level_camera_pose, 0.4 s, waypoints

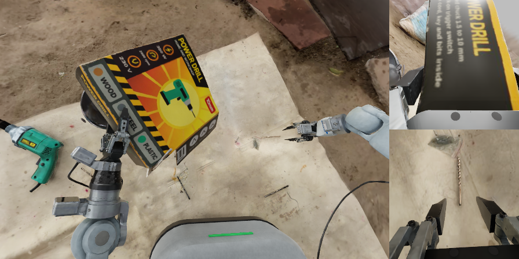R 546 770 125, -34 94 -4, -11 0 99, 46. L -139 435 125, 9 -1 100, 54 -84 -6, 92. Camera 852, 12 98 18, 99 -12 0
R637693281466594496489500599046 L465609281509499600554416494092

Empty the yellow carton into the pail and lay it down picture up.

R637693281466594497489500599046 L476616282514503599545411497052
